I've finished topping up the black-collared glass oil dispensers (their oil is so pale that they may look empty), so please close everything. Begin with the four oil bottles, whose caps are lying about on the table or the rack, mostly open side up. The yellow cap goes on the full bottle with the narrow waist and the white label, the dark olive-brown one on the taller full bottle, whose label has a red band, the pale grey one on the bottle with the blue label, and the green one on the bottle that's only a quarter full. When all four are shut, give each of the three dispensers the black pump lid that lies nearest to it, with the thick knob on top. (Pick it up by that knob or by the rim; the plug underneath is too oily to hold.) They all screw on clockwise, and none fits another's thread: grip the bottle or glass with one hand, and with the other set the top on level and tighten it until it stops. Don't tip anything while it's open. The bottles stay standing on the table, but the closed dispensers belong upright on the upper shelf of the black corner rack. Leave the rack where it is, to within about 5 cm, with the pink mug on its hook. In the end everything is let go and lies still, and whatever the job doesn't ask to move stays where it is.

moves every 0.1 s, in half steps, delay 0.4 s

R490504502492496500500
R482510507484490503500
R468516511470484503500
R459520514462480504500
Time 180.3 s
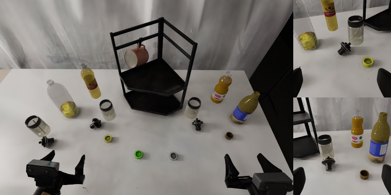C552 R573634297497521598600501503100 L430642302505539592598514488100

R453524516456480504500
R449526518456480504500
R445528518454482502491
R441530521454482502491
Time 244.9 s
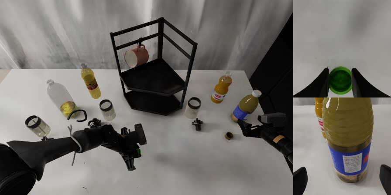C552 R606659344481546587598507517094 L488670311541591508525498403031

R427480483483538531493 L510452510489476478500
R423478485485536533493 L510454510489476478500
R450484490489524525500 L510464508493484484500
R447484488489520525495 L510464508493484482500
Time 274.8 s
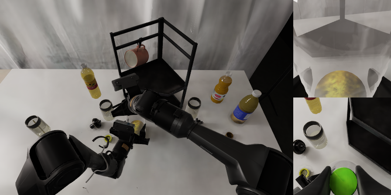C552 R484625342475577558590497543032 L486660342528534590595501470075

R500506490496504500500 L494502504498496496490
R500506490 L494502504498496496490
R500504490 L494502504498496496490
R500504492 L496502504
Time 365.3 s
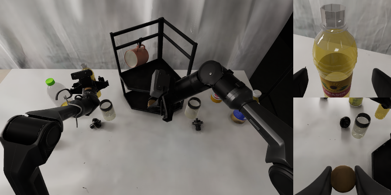C552 R499617334432572512509493599030 L428644392474537589596500528086

R498500494 L494498506
R498500494 L496500504
hold
hold
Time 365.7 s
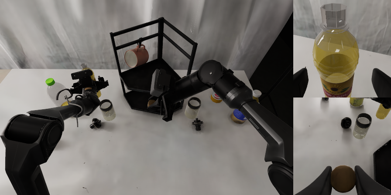C552 R499617334431572511510494599030 L427644393473536589596501528086

hold
hold
hold
L496512506
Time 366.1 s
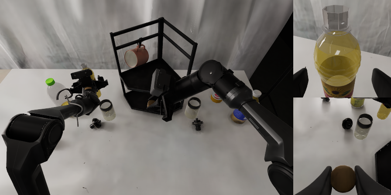C552 R499617333431572510510496599030 L427644394472535590596501529086

L495524512
L493534516
L493536516
L495524512
L497518512
L497514512
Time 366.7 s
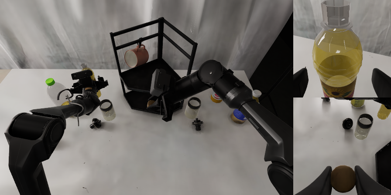C552 R499617333431572510510496599030 L426646395472535590596501529086

L497514512
L496514510
L496514510
L496514510
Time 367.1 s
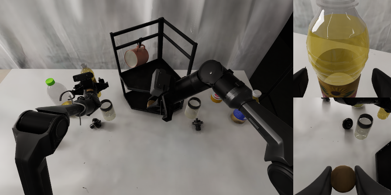C552 R499617333431572510510496599030 L425651397472535589596501529086

L496514510
L498510506
L498504504
hold
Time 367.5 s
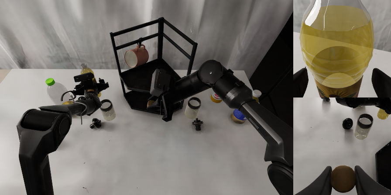C552 R499617333431572510510496599030 L425653399472535589596501529086

L500498500502500500460
L500500500500500500460
L500500500500500500460
L502502498500502500460
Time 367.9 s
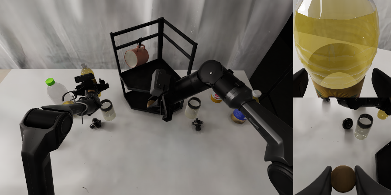C552 R499617333431572510510496599030 L424655400472535589596501529086

L502502498500502500460
L502502498500502500460
hold
hold
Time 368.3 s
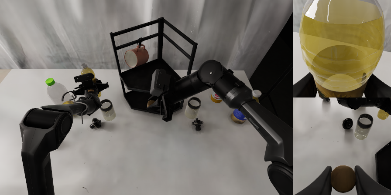C552 R499617333431572510510496599030 L424655400472535590596501529058

hold
hold
L498484502504498502490
L494468506510496502490
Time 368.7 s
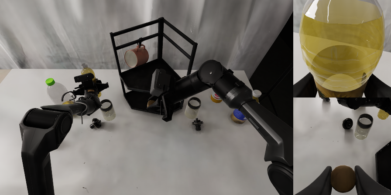C552 R499617333431572510510496599030 L424655400473534590596501529058

L488440509514494503490
L484412509520492505490
L490386508520496505490
L498362508518500505490
L518350507520510503490
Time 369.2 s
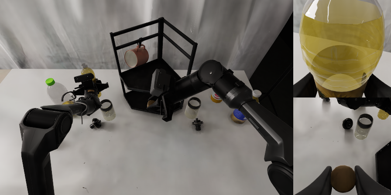C552 R499617333431572510510496599030 L424655400473534590596500529058

L534350506522518503490
L554362504524528501490
L568376499522534503490
L576388489518538501490
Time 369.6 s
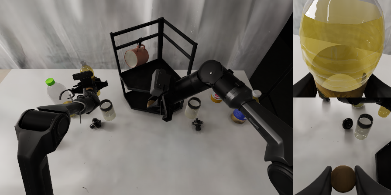C552 R499617333431572510510496599030 L425649400473535590596501528058

L577394481516540501490
L563384473518538501490
L551370472520534501490
L529354475526526499490
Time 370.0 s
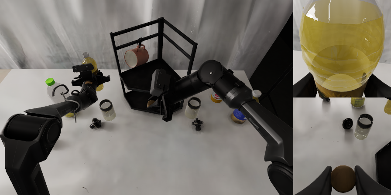C552 R499617333431572510510496599030 L433638399488532594599500512058

L509342478528518497490
L507344474528514493490
L519350467526514493490
L538370456520514493490
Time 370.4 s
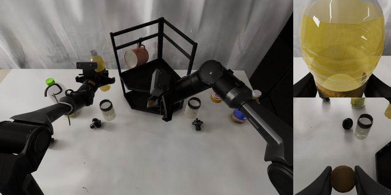C552 R499617333431572510510496599030 L445631394509535593600501490058

L554388446514516495490
L559406437510516496490
L567418433510520498490
L565430429512520495490
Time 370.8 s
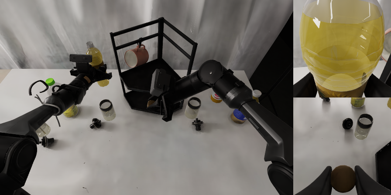C552 R499617333431572510510496599030 L447618389516531594598500483058

L563436427514522495490
L561444427514524493490
L559448427514528491490
L563454431516534491490
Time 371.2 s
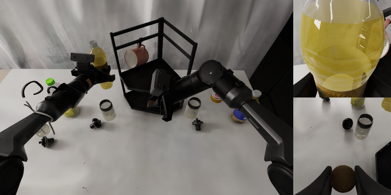C552 R499617333431572510510496599030 L455613379523535591597500476058

L567460431516538491490
L571470435516542493490
L571478437514546493490
L567486441514550493490
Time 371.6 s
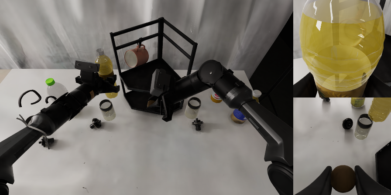C552 R499617333431572510510496599030 L462614368532537587594500465058

L564492443514554491490
L556498447514554491490
L548506452512554491490
L544512454512552493490
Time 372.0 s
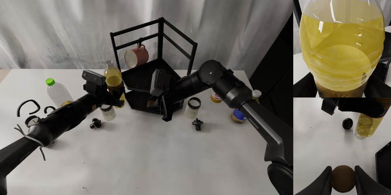C552 R499617333431572510510496599030 L472619357551537578584500446058

L540514456512554493490
L538516454512554491490
L536516454512554491490
L534520454514550489490
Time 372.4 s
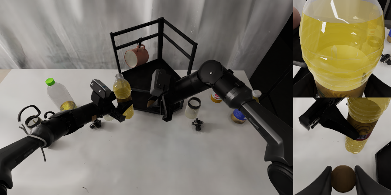C552 R499617333431572510510496599030 L481626347572536560565498424058

L532524459514548489490
L523530475514536489490
L516534489514522489490
L508512504514510489490
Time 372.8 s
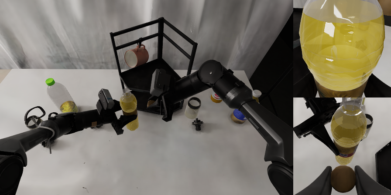C552 R499617333431572510510496599030 L487635338586536536540497408058

L506504510512504489490
L505502514509500488490
L505492514509498488490
R490496496498498498500 L505490514509498488490
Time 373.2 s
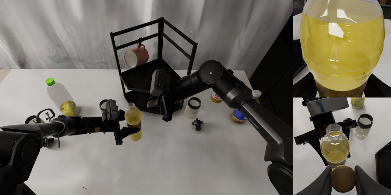C552 R499617333431572510510496599030 L490647331591536519521497402058

R482490495 L505486514509496488490
R482492493496498496500 L505482514507498488490
R482500493 L505482512506496490490
R482508495 L503484512506496492490
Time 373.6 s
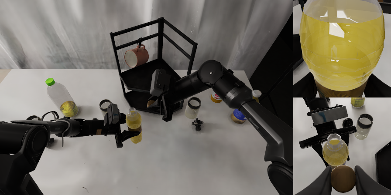C552 R498617333431571510510496599030 L490652331591537517519498402058

R482512497 L503486512506496492490
R482512499 L501490512506496494490
R482510501 L501494512504496496490
R482508503 L498500510502496498490
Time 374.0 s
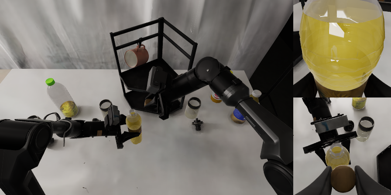C552 R496616333431572508510498600030 L490655331591537518520498402058

R486506505 L498500510
R490504504 L498500510
R494502506 L498500510
R496502506 L498500510
